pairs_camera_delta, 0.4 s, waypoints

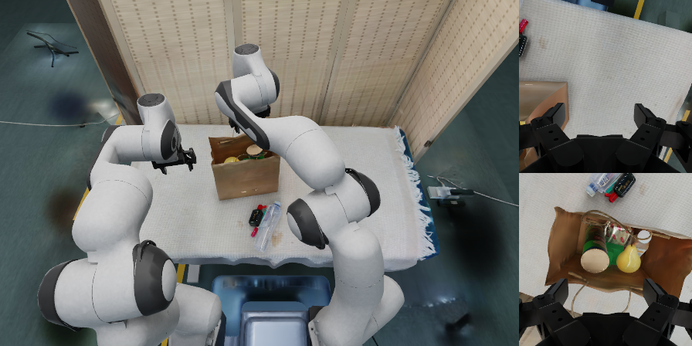R -36 -170 1098, 0 53 85, -92 33 -21, 85. L -289 -11 1049, -2 56 83, -98 14 -11, 79. Camera 1205, 1 -55 -84

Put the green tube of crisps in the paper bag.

R: position x=-2 y=-2 z=-4 rotation rx=-1.4 ry=-0.5 rz=-0.2 | L: position x=+0 y=+0 z=+0 rotation rx=+0.0 ry=+0.0 rz=+0.0
